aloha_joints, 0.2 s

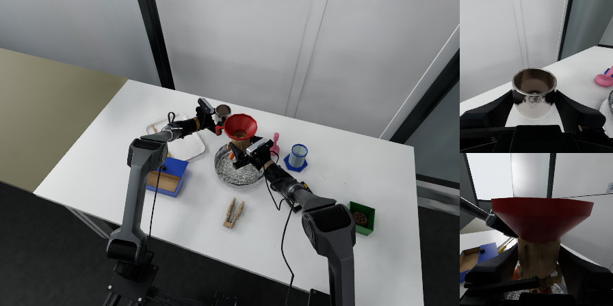R joints 35 128 -78 -31 -52 22, 451 107 183, 56 83 1, 83 -56 0, 64. L joints 9 146 -101 70 -43 -45, 633 249 68, 79 -52 -31, -57 -82 -7, 73. Camera -109 -50 928, 55 19 -82, 33 -95 -1
[0.158, 2.549, -1.769, 1.226, -0.755, -0.787, 0.74, 0.603, 2.242, -1.364, -0.536, -0.900, 0.376, 0.64]

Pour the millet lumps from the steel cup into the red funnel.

[0.175, 2.590, -1.793, 1.226, -0.836, -0.810, 0.63, 0.605, 2.237, -1.364, -0.534, -0.895, 0.383, 0.52]
